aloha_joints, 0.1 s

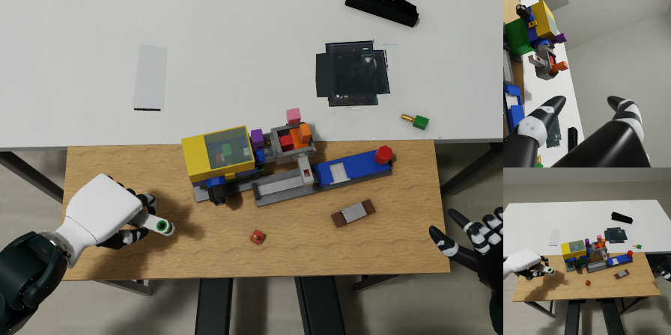R joints 5 -46 5 -19 -39 -14 -45, 337 -243 246, 63 78 0, 27 -23 94, 45, tips 9 65 189, 25 127 188, 7 87 132, -14 98 127, -34 112 121. L joints -29 51 -5 -41 23 14 -61, 343 209 168, 0 -50 -86, 94 -28 17, 21, tips 11 104 181, 1 134 195, 15 94 146, 37 102 140, 57 114 131. Camera 180 39 1017, 29 0 -96, 1 -100 0
[-0.507, 0.896, -0.082, -0.718, 0.407, 0.252, -1.059, 0.22, 0.011, 0.104, 0.181, 0.001, 0.134, 0.195, 0.015, 0.094, 0.146, 0.037, 0.102, 0.140, 0.057, 0.114, 0.131, 0.088, -0.809, 0.085, -0.335, -0.684, -0.248, -0.790, 0.46, 0.009, 0.065, 0.189, 0.025, 0.127, 0.188, 0.007, 0.087, 0.132, -0.014, 0.098, 0.127, -0.034, 0.112, 0.121]

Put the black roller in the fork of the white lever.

[-0.554, 0.942, -0.047, -0.667, 0.250, 0.245, -1.008, 0.00, 0.011, 0.104, 0.181, 0.001, 0.134, 0.195, 0.015, 0.094, 0.146, 0.037, 0.102, 0.140, 0.057, 0.114, 0.131, 0.037, -0.823, 0.168, -0.348, -0.782, -0.162, -0.870, 0.53, 0.009, 0.065, 0.189, 0.025, 0.126, 0.188, 0.007, 0.087, 0.132, -0.014, 0.098, 0.127, -0.034, 0.112, 0.121]
